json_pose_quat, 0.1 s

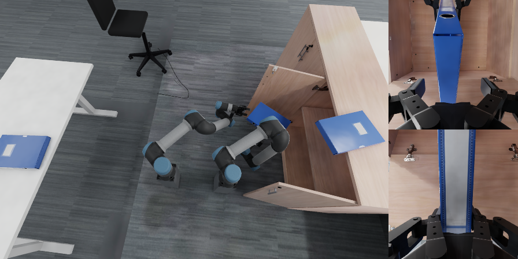R 462 -536 436, 82 -57 0, -1 0 -100, 36. L 604 -409 430, -13 -99 -7, -1 7 -100, 85. Camera -269 -6 1855, 41 4 -91, 11 -99 0
{"right": {"position": [0.462, -0.536, 0.436], "rotation": [0.325, -0.330, 0.627, -0.627], "gripper": 0.036}, "left": {"position": [0.604, -0.409, 0.430], "rotation": [0.050, -0.041, -0.729, 0.681], "gripper": 0.085}}

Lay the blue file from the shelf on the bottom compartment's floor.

{"right": {"position": [0.462, -0.535, 0.436], "rotation": [0.325, -0.330, 0.628, -0.626], "gripper": 0.000}, "left": {"position": [0.646, -0.343, 0.434], "rotation": [0.009, 0.005, -0.756, 0.654]}}
